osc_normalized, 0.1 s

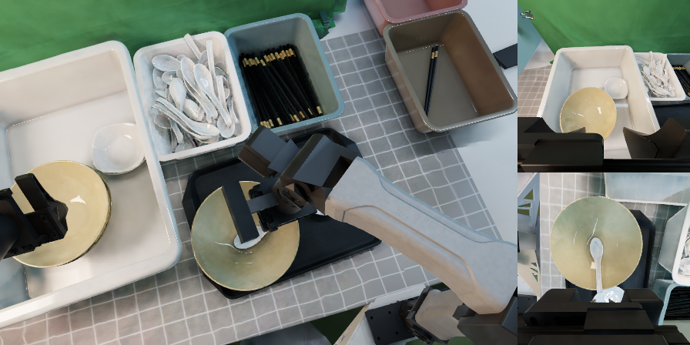R 270 -109 142, 1 20 -98, 99 11 3, 25. L 333 304 249, 72 0 -69, 1 -100 1, 74. Camera 154 -12 766, 30 -7 -95, -26 -97 -1

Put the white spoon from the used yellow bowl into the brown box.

[-0.007, 0.019, -0.001, 0.000, 0.008, 0.022, 0.34, 0.000, 0.000, 0.000, 0.000, 0.000, 0.000, -1.00]
